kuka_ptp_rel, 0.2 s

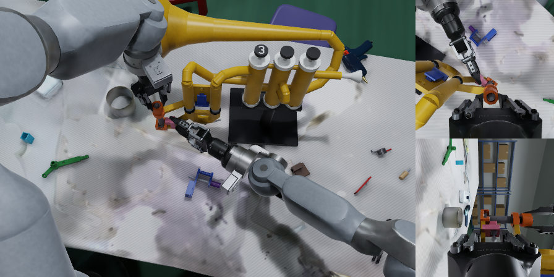R joints -19 75 -59 70 -41 7 22, 515 245 172, 36 93 -1, 0 1 100, 35. L joints 112 70 -38 -87 -40 -27 46, 510 277 257, -1 -1 -100, -68 73 0, 29. Camera 95 58 1046, 41 9 -91, 21 -98 0

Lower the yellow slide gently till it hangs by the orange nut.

R: GRIP(47.9)
L: PTP_REL {A1 0.02, A2 -0.05, A3 -0.06, A4 0.00, A5 -0.10, A6 0.07, A7 -0.01}
L: GRIP(41.7)
